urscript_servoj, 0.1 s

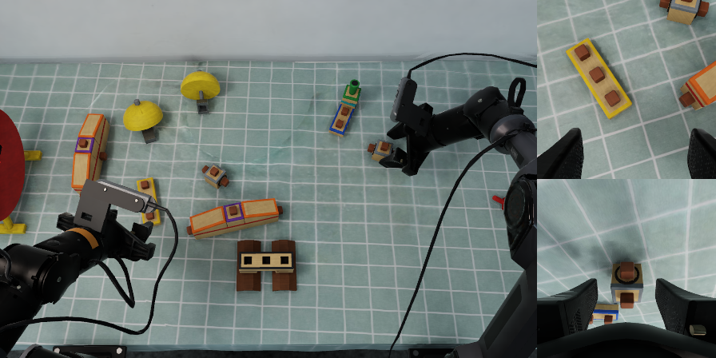R joints -7 119 -75 39 50 -102, 417 -236 36, 16 47 -87, -95 32 0, 58. L joints -19 53 -30 -7 36 6, 224 219 149, 54 -19 -82, -34 -94 0, 55. Camera -7 -3 852, 40 0 -92, 1 -100 0
servoj([-0.1233, 2.0745, -1.3175, 0.6766, 0.8755, -1.7825]) # right
rq_move(105) # right
servoj([-0.3282, 0.9257, -0.5211, -0.1180, 0.6260, 0.1014]) # left
rq_move(115) # left

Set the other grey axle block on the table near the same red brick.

servoj([-0.1133, 2.0914, -1.3155, 0.6872, 0.8572, -1.7941]) # right
rq_move(103) # right
rq_move(112) # left
